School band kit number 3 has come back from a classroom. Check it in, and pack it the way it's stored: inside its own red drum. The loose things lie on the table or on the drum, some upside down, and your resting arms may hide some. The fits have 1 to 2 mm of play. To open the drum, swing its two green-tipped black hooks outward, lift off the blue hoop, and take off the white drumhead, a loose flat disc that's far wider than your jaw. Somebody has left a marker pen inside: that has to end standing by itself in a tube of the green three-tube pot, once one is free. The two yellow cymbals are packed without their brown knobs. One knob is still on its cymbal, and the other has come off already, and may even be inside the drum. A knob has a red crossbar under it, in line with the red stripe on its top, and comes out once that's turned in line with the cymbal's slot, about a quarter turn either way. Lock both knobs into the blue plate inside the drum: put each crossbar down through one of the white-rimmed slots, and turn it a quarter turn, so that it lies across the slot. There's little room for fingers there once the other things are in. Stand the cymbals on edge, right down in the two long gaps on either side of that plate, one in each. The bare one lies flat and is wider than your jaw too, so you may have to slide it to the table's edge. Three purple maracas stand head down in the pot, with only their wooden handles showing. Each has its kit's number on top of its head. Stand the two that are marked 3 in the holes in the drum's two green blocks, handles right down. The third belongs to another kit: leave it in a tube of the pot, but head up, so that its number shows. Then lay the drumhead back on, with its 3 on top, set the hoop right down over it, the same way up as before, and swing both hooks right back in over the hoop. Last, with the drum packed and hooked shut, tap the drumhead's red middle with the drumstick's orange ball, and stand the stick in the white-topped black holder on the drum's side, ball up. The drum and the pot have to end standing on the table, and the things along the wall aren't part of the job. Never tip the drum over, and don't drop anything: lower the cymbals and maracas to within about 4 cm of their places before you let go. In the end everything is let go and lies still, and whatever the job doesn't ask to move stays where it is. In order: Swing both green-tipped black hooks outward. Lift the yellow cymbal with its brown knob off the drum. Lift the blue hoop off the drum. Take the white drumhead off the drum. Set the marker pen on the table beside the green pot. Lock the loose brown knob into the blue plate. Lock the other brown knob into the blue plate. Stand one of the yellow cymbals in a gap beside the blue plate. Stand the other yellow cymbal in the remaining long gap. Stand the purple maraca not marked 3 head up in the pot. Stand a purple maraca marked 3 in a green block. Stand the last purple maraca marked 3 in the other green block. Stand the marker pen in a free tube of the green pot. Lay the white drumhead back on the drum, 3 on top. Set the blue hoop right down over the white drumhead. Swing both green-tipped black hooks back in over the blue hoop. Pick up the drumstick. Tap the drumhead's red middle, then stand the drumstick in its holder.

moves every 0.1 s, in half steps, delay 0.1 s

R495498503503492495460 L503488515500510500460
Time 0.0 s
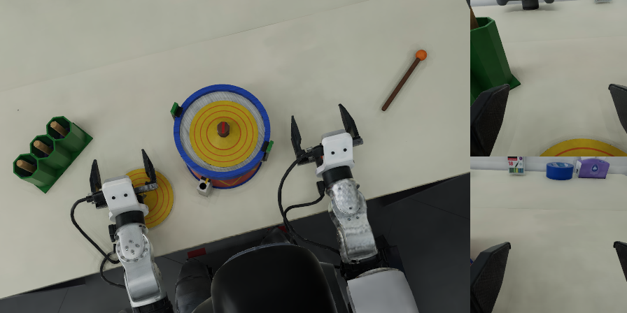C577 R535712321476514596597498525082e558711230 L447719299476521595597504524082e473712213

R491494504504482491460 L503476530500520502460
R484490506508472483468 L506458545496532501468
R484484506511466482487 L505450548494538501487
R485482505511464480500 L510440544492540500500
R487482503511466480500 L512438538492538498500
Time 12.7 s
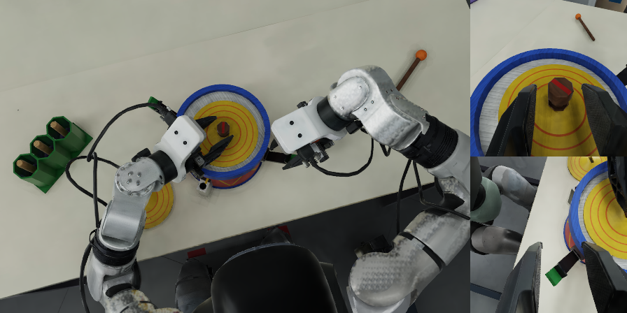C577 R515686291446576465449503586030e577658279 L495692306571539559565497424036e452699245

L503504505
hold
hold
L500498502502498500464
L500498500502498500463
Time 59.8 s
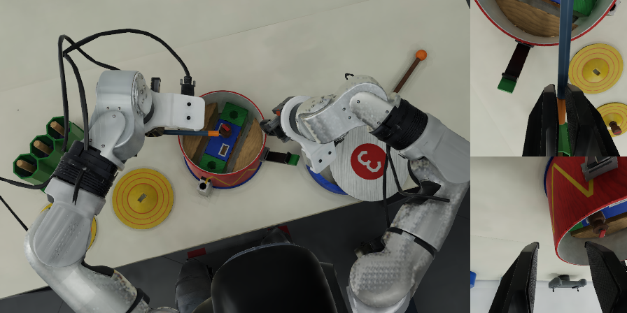C577 R512699312464589528425490435036e568661286 L469690303509600501501501400006e449645258

R434512492498488481500 L428508485498466500494
R446512487498490483500 L439508487498470500494
R461516484497492485500 L441520488498472501494
R466518478495494485500 L433528488498468501494
R466516478497492489500 L439526489498470500494
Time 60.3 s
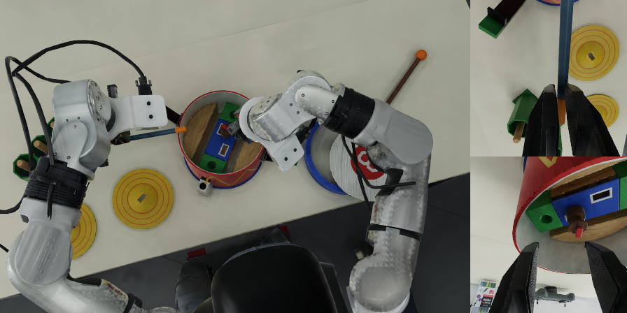C577 R500702310473593524429498429036e554659291 L456691300510600502522500402006e445646252

R482506488498498493500 L440536492498470501494
R496498499 L440546492498468501494
R496492499 L446542493498470501494e493510494
R494492499 L451548497500470500494e496512501
R494492499 L455562497500468502494
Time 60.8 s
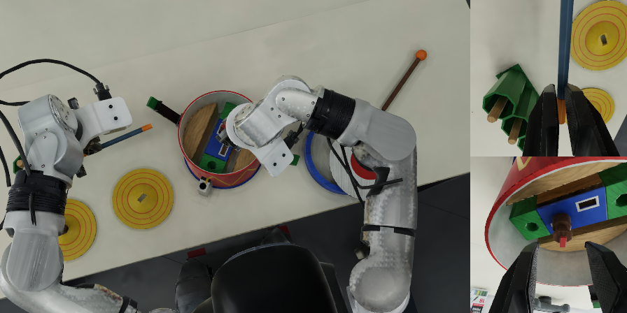C577 R498705308477595522430500428036e550659292 L443698299509600503544499410006e441649250

R496492499 L459562498498472501494
R496494499 L468566503498472501494
R498496500 L477572509500472502494
L481574510500472502494
L488572516501474502494
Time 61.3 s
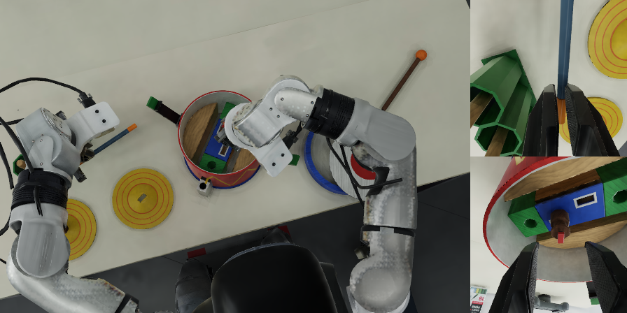C577 R497704308477595523431500428036e549659292 L437713299507600504561498421006e441655253

L493574519501474502494
L497554514500482502494
L496542509501488502494
L493538504501492502494
L498540501
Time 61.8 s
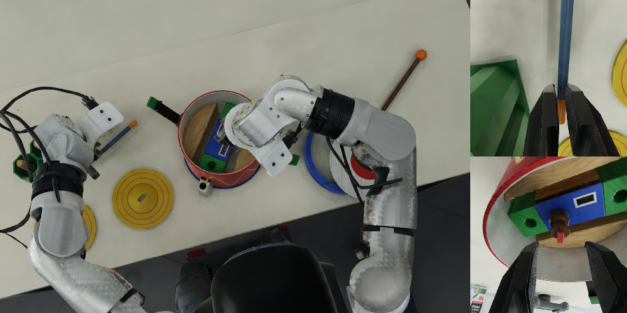C577 R497704308477595523431500428036e549659292 L436726302506600505571499430006e444663257

L496532501
L494518501
L496510499
L496510493
L496510491
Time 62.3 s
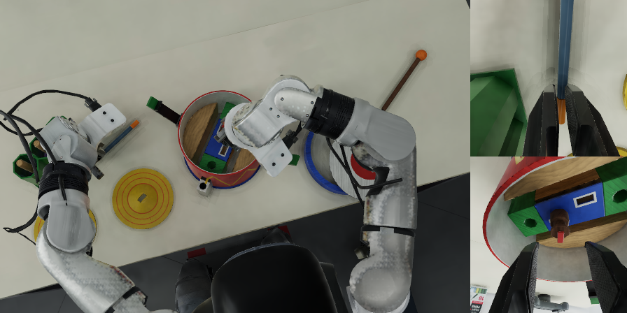C577 R497704308477595523431500428036e549659292 L436729303506600506572500431006e445666258

L496508491496500501522
L496510491496500501522
L496508493498500501516
L497502497
hold
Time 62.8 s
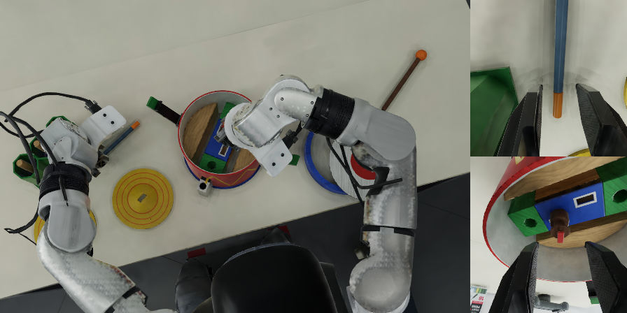C577 R497704308477595523431500428036e549659292 L436731302506600505572499431026e445667258

hold
hold
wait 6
L501484502
L500474502
L500470498
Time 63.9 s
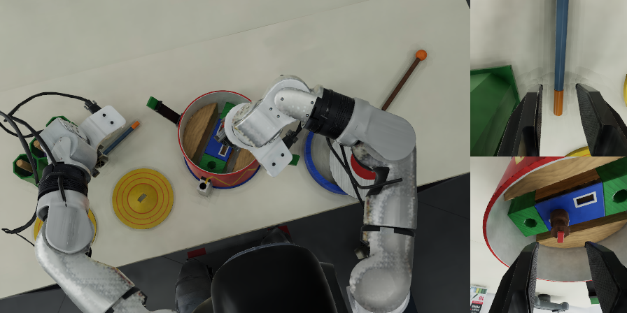C577 R497704308477595523431500428036e549659292 L436729302505600506572500431026e445666258

L503484497
L503486497
L502488499
L502484499
L500484498
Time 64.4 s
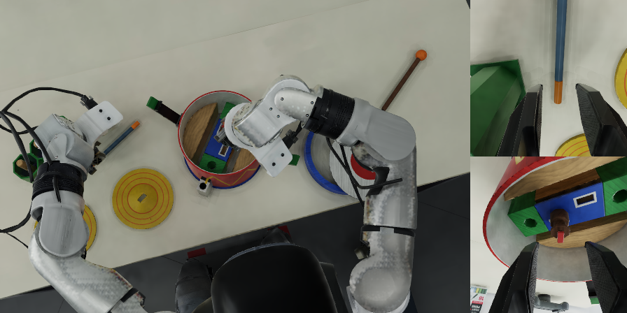C577 R497704308477595523431500428036e549659292 L436725303506600506572500431026e444663257

L499484498
L500486498
L500492498
hold
hold
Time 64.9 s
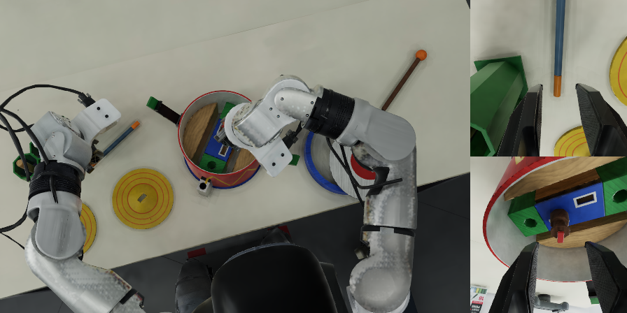C577 R497704308477595523431500428036e549659292 L436722302506600506572500431026e444661257

hold
hold
R495506503
R492514506
R489522512
